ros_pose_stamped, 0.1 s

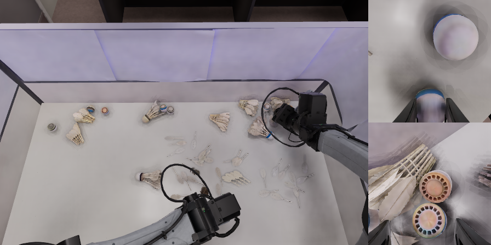R 514 -367 23, 62 -2 -78, -43 -84 -32, 57. L 162 -30 21, -3 5 -100, -93 -37 1, 25. Camera 142 -10 763, 43 -1 -90, -1 -100 0
right_pose: {position: {x: 0.5144, y: -0.3672, z: 0.0225}, orientation: {x: -0.905, y: 0.266, z: -0.320, w: 0.082}}
right_gripper: {position: 0.0571}
left_pose: {position: {x: 0.1616, y: -0.0304, z: 0.0207}, orientation: {x: -0.827, y: 0.562, z: 0.026, w: 0.010}}
left_gripper: {position: 0.0251}

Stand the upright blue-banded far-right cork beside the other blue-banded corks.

right_pose: {position: {x: 0.5187, y: -0.3679, z: 0.0166}, orientation: {x: -0.906, y: 0.267, z: -0.318, w: 0.080}}
right_gripper: {position: 0.0574}
left_gripper: {position: 0.0190}
